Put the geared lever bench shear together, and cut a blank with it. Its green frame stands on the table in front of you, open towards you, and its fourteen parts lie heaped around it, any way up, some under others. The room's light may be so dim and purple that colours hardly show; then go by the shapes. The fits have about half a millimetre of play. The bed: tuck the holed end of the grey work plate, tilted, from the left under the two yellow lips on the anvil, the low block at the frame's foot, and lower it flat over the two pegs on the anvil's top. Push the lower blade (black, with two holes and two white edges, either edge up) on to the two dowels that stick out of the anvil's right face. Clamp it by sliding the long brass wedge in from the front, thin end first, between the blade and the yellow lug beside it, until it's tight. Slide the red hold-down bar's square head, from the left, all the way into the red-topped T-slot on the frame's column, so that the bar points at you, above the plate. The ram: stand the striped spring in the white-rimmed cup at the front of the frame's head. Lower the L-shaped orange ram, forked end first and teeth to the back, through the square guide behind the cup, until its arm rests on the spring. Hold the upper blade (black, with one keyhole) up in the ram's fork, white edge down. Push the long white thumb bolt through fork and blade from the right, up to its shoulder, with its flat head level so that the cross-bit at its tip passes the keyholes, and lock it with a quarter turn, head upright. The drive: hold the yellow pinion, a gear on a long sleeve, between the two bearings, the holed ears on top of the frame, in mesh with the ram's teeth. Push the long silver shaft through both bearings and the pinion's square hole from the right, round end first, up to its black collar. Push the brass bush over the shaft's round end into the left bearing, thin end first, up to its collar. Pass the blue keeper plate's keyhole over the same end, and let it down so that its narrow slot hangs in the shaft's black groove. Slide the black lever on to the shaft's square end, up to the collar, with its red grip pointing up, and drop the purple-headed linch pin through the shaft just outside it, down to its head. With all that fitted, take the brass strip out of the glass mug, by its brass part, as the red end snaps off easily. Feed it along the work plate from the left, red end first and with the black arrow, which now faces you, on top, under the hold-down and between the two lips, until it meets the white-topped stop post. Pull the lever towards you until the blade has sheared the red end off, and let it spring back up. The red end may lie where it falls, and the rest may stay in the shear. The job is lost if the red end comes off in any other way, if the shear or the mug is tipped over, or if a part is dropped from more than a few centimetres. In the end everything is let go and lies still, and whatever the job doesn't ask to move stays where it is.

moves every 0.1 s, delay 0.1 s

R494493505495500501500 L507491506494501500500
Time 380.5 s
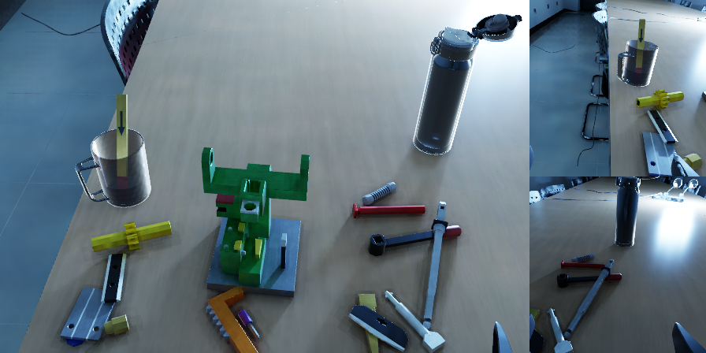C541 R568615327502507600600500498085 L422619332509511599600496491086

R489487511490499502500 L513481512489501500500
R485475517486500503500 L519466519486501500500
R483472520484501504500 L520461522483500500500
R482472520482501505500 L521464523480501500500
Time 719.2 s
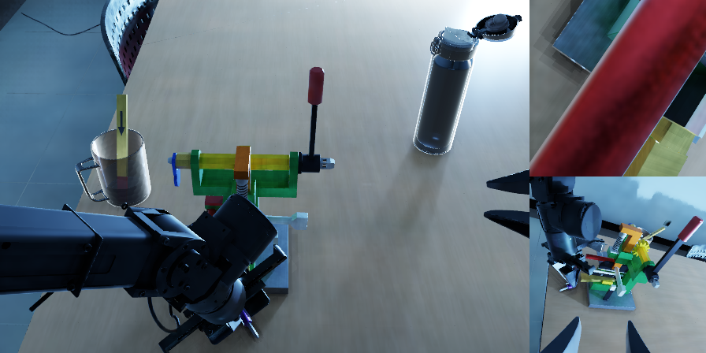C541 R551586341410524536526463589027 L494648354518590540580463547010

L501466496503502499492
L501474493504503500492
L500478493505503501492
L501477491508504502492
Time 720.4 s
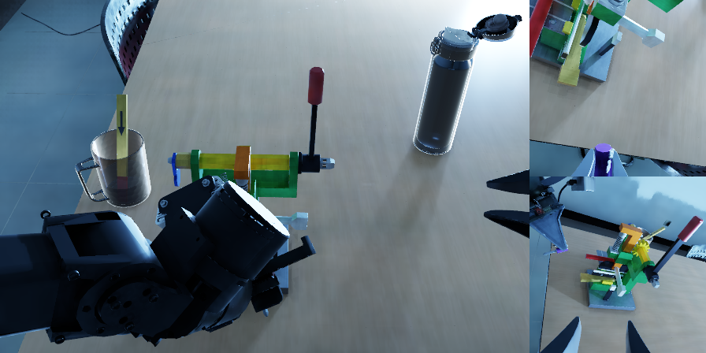C541 R551586341410524536526463589027 L499616341527569567589456509009

L506461495523504504492
L506463497523503505492
L506463498523502505492
L506464502523501505492
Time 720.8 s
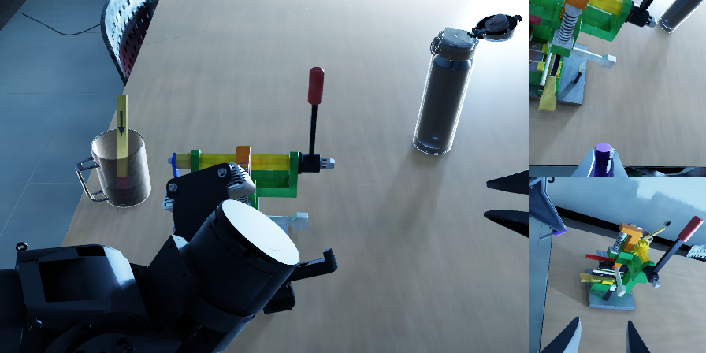C541 R551586341410524536526463589027 L503602338530549582592463489009

L507465503523500505492
L507467506523498506492
L507469507523497506492
L507474511522495506492
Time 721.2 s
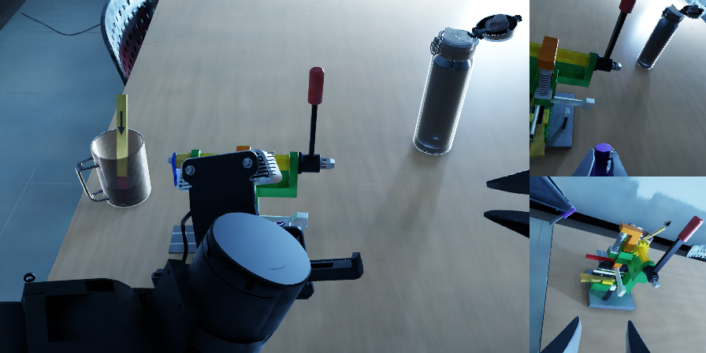C541 R551586341410524536526463589027 L506591340527527592594474479009

L508476513522494506492
L508479518521492506492
L508481521521491506492
L508484527520489505492
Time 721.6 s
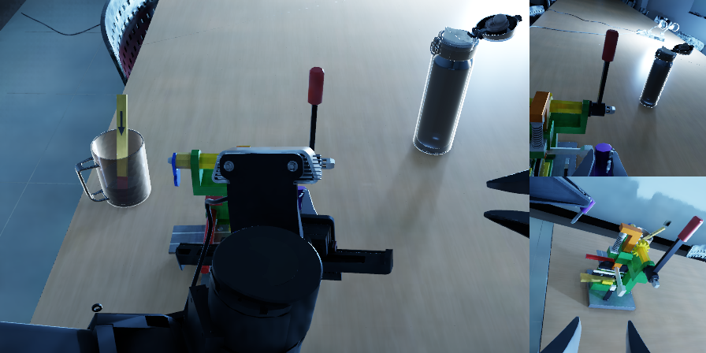C541 R551586341410524536526463589027 L510587344520507598597487481009

L508485531519487504492
L507490534516487504492
L506494535514487503492
L504496528510490502492
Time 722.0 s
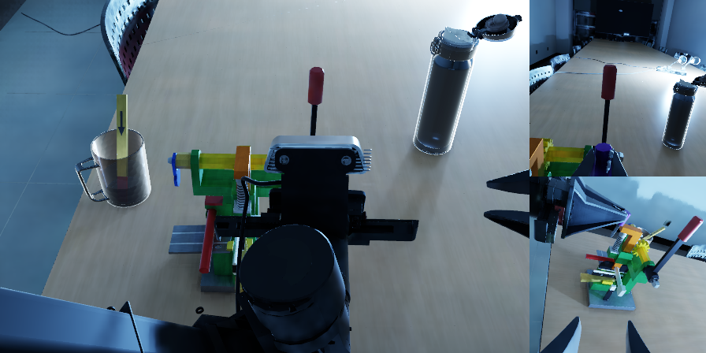C541 R551586341410524536526463589027 L515585358504485599600498496009

L504500527508490501492
L505501530507490500492
L503502522505493501492
L501503519503494501492
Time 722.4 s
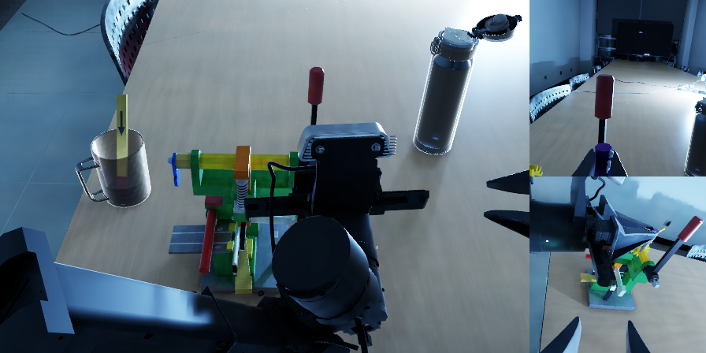C541 R551586341410524536526463589027 L517588369493478597600502508009

L503501520504495499492
L503505522503495499492
L502507521502495500492
L501501511501497500492
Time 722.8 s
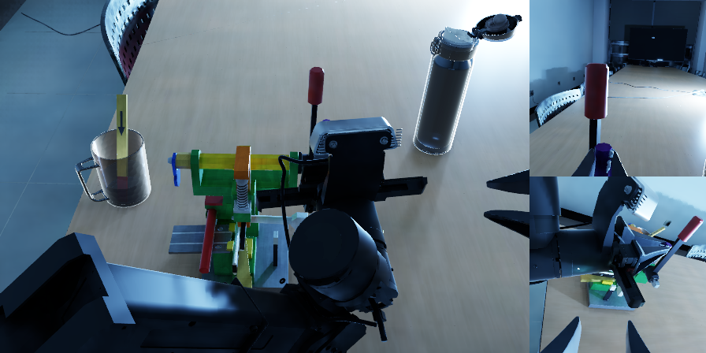C541 R551586341410524536526463589027 L518591375487475596599501514009

L501501509501498500492
L501501510
L501504511501498500492
L501504508
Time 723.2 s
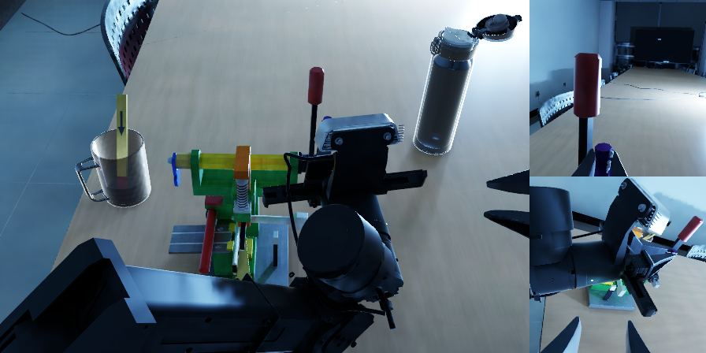C541 R551586341410524536526463589027 L519593380484474595599501517009

L501504504
L500503502
L500503503
L499503503
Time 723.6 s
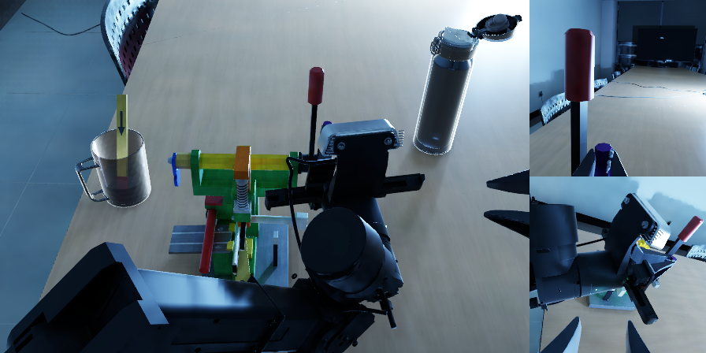C541 R551586341410524536526463589027 L519596381484475595598503518009

L500502503
L500499501
L500496501
L500495500
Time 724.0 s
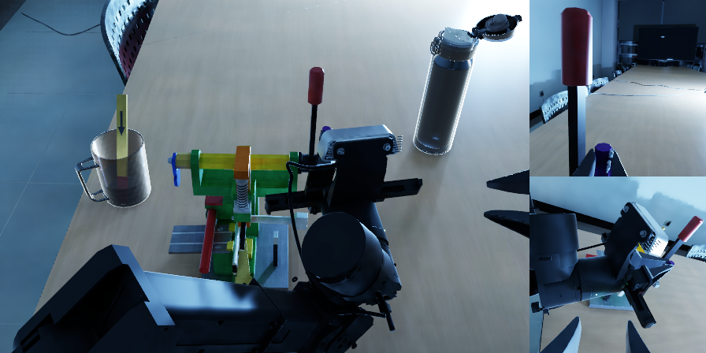C541 R551586341410524536526463589027 L519598381483475595598503518009

L500495501
L500495501
L500496500
L500498500
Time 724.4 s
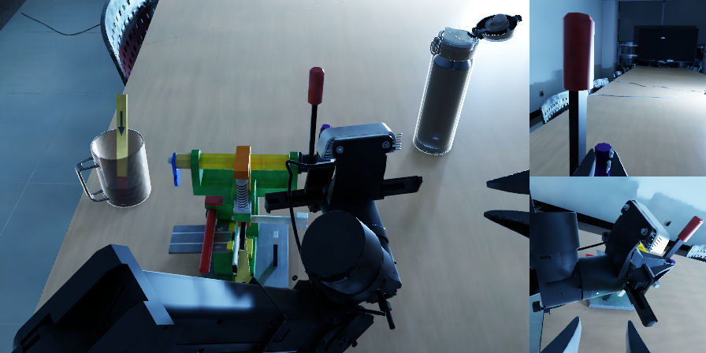C541 R551586341410524536526463589027 L519597382483474595598503518009

hold
hold
hold
hold
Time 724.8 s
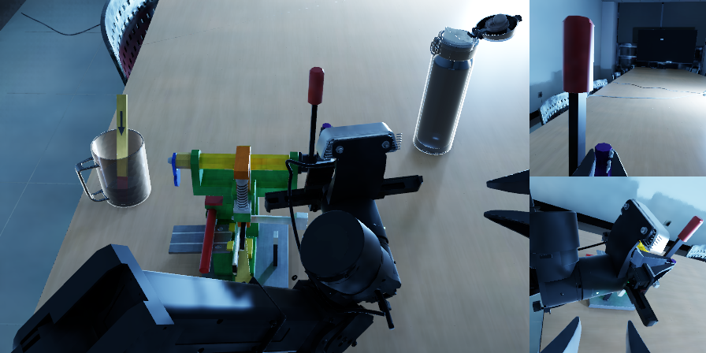C541 R551586341410524536526463589027 L519597382484474595598502518009

L500502499501499499492
L500504498
L500505498
L501506499
L501507499
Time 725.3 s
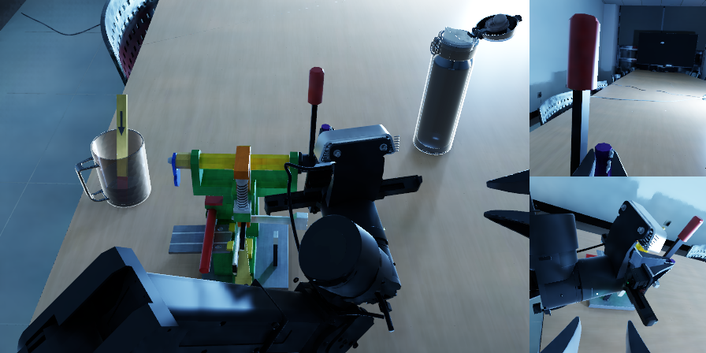C541 R551586341410524536526463589027 L519597381483472595598499518009

L501510500
L501508499
L501505499
L501505500
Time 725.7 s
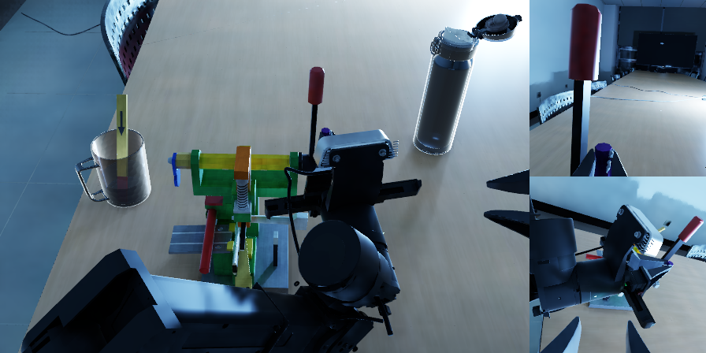C541 R551586341410524536526463589027 L519598381483472594598499518009

L500505500
L500505500
L501505500
L501505500
L500505500
L500504500
L500504500
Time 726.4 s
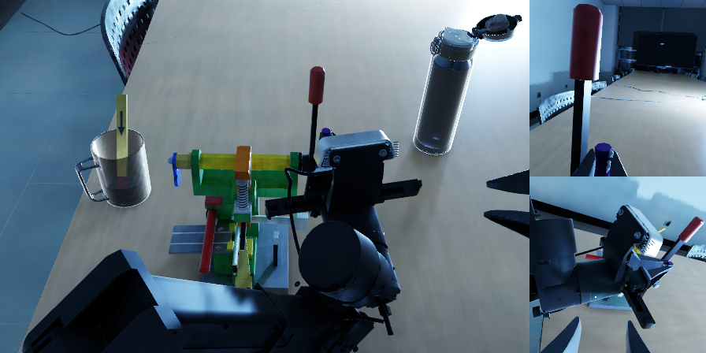C541 R551586341410524536526463589027 L519598381483472595598500518009

L500504500
L500504500
L500504500
L500503500
L500503500
L500503500
L500503500
L500502500
L500502500
L500502500
L500498500
L499494500500500500492
L499493500
L500492500
L500492500
L500492500
L499492500
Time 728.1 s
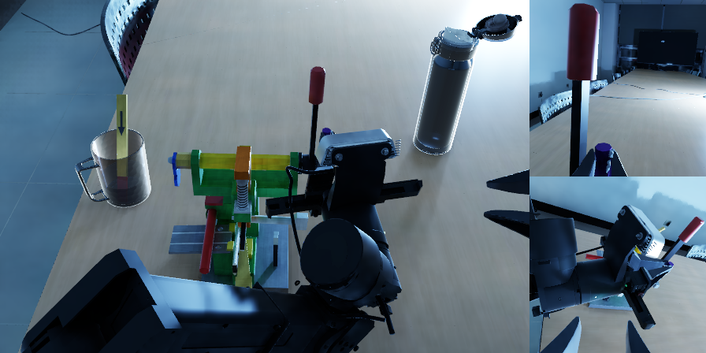C541 R551586341410524536526463589027 L519598381483473595598501518009

L499493500
L499493499
L499493499
L499493500
L499493499
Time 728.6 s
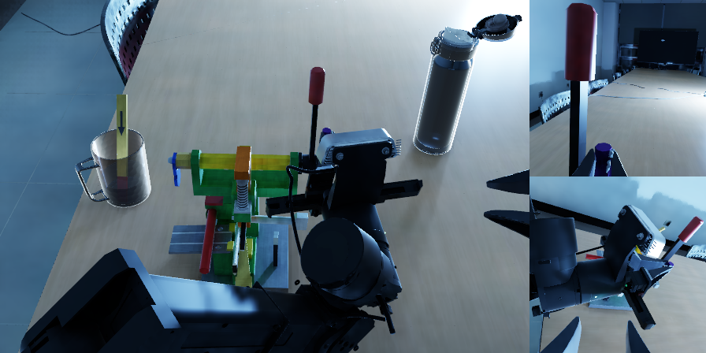C541 R551586341410524536526463589027 L519598381483473595598501518009

L499494499
L499494500
L499494500
L499495500
L500495500
L500495500
L500496500
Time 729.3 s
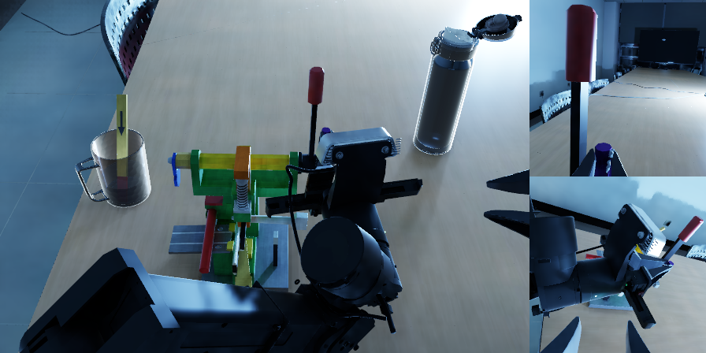C541 R551586341410524536526463589027 L519598381482474595598501519009

L500497500
L501497500
L501498500
hold
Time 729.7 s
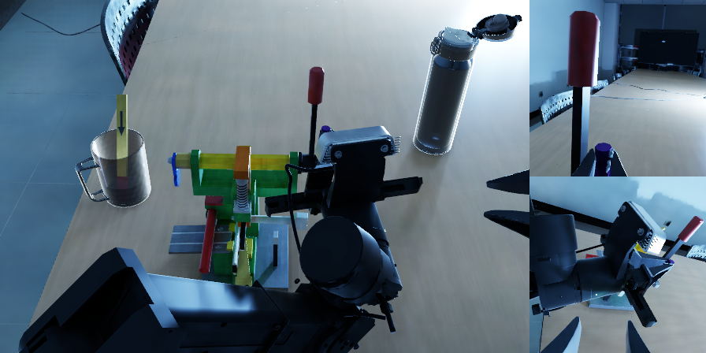C541 R551586341410524536526463589027 L519597381482473595598500518009

hold
hold
R499500504495502501500 L500500500500498500492
R498500508491504502500 L501501500500497500492
R498499513486507502500 L500504500499495500492
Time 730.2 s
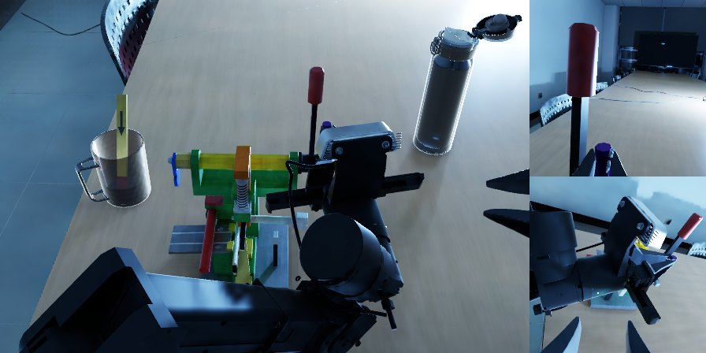C541 R551586343410524537528468591027 L519594381481471594598498519009

R499499515482508503500 L501510500498494502492
R500500516480509503500 L501509499498494502492
R500500516480510503500 L501508498498494502492
R501499517480510503500 L501508499498495502492
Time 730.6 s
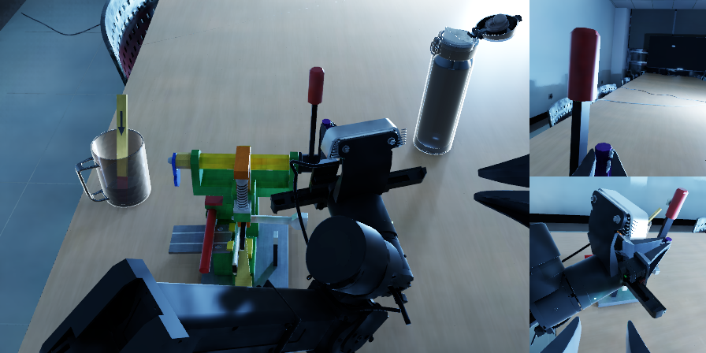C541 R551587347412528539537489592027 L519595382476471593597499525009

R502498517481510503500 L501508499498495502492
R501499517481509503500 L501508499498496501492
R501501517481509503500 L502508499498498501492
R500500517481510503500 L502507499
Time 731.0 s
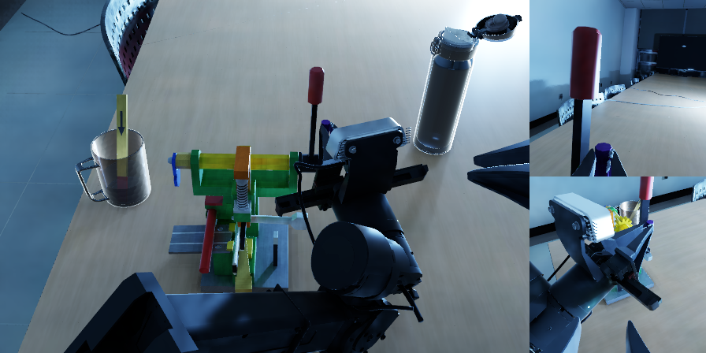C541 R551587353416534541548513587027 L519595381472472592596499529009

R500500517481510503500 L502507500
R499499518481510503500 L502507499
R498500518481510503500 L502506500
R496500519481510503500 L501503500
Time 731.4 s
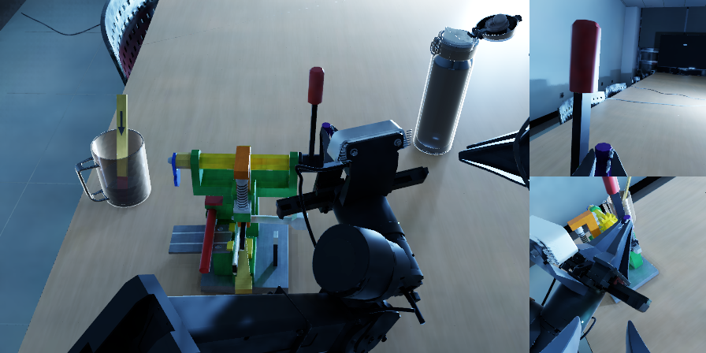C541 R551587359419541542557538573027 L519597381471472592595500530009

R494499519481509503500
R496500512488506502500
R496500509490505501500
R496499510491505501500
